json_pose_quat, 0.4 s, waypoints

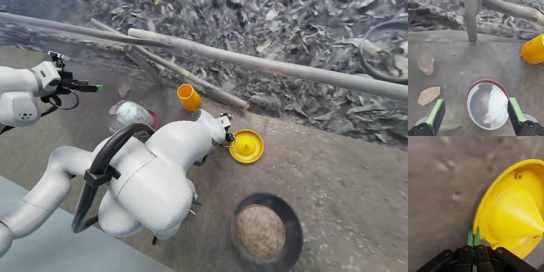R 379 -366 25, 0 -45 -89, 0 -89 45, 3. L 347 271 402, 49 -1 -87, 3 -100 2, 90. Camera 229 -436 929, 13 25 -96, 37 -91 -19
{"right": {"position": [0.379, -0.366, 0.025], "rotation": [0.233, 0.973, 0.002, -0.002], "gripper": 0.003}, "left": {"position": [0.347, 0.271, 0.402], "rotation": [0.007, 0.967, 0.016, 0.253], "gripper": 0.090}}

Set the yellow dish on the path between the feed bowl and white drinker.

{"right": {"position": [0.373, -0.350, 0.095], "rotation": [0.233, 0.972, 0.001, -0.002], "gripper": 0.000}}
